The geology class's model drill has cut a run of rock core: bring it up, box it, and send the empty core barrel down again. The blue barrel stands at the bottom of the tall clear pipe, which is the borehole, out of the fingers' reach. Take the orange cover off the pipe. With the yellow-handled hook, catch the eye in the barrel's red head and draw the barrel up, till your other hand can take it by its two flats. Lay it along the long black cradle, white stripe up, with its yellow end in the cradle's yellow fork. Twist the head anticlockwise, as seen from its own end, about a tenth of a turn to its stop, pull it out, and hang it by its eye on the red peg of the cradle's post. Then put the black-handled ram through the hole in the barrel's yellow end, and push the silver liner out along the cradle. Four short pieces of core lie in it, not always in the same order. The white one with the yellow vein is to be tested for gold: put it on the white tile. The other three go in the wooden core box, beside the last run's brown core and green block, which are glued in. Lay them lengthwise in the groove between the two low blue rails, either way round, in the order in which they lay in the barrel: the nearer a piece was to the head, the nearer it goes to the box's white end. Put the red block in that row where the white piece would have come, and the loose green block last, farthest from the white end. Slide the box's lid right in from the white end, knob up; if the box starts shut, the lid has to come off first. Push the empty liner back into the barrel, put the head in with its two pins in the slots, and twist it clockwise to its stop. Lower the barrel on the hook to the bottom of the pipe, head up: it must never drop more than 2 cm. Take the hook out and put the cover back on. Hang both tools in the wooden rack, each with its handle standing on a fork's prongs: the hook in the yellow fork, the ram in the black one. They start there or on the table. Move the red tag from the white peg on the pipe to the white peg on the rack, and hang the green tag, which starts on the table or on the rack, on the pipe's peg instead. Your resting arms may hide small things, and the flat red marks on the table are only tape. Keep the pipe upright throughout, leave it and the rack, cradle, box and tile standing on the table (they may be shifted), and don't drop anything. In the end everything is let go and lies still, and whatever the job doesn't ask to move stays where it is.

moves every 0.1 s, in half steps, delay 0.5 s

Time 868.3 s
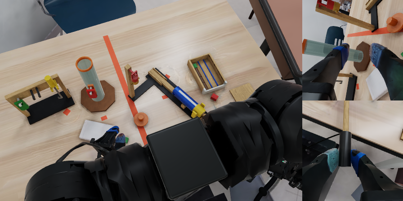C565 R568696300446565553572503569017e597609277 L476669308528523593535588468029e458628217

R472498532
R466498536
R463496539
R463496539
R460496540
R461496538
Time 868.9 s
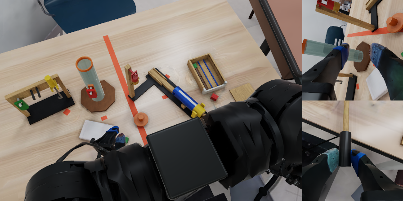C565 R566696303446565553572503570017e597609278 L476669308528523593535588468029e458628217

R461496538
R459498537
R467496528
R477496519
R487498512
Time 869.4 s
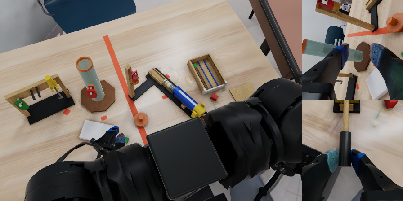C565 R557696312446565553572503569017e596610281 L476669308528523593535588468029e458628217

R487498510
R490500504
R493500501
R512500486
R531502471
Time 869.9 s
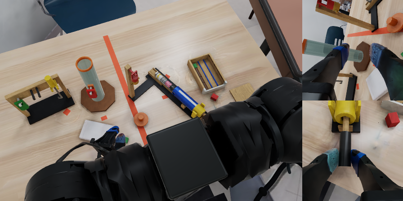C565 R550696319446565554572502569017e595612283 L476669308528523593535588468029e458628217

R545504451
R551504443
R535502460
R535502460
R539500456
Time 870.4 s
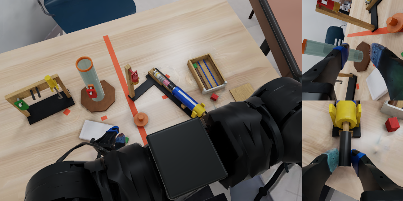C565 R550695319445564554572503569017e595612283 L476669308528523593535588468029e458628217

R535504460
R527502466e500498478
R524500467e501498477
R526502467
R521502474
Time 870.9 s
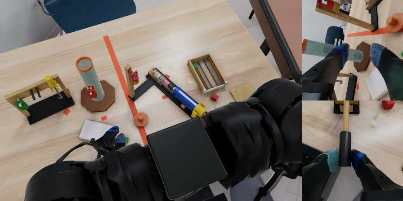C565 R560695309445563555572502569017e596610280 L476669308528523593535588468029e458628217

R512500481
R509500482
R509500482
R510502480
R509502482
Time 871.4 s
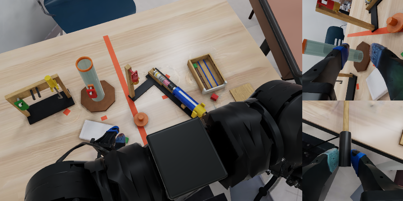C565 R567696301446564555572502569017e597609276 L476669308528523593535588468029e458628217

R509500482
R509500482
R503500486
R500502489
R497500492
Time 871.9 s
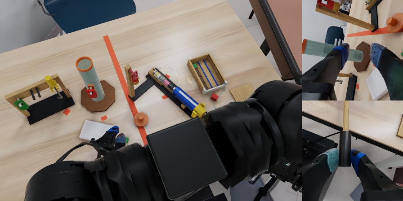C565 R570696299446564555572501569017e596609275 L476669308528523593535588468029e458628217

R497500492
R499500493
R499500493
R496500494
R498500495
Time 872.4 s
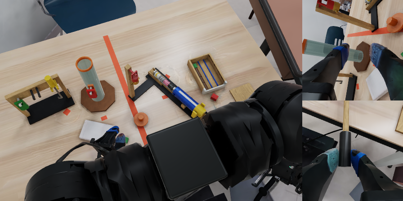C565 R572696297446564555572501569017e596609274 L476669308528523593535588468029e458628217

hold
hold
hold
hold
R503472503 L506498522496500490500
R506444507 L513494542491502479500
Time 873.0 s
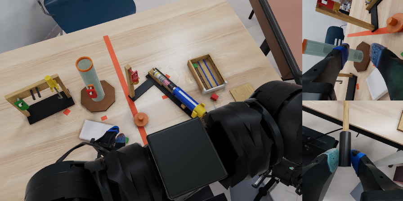C565 R572696296446564555572502569017e597608274 L476669308528523593535588468029e458628218

R481446499 L509488536498502484500
R448460485 L505492515
R435468474
R435474485496496499490
R432478492493492495490
R427476499494492498490
R453482498
R455486514494492498490
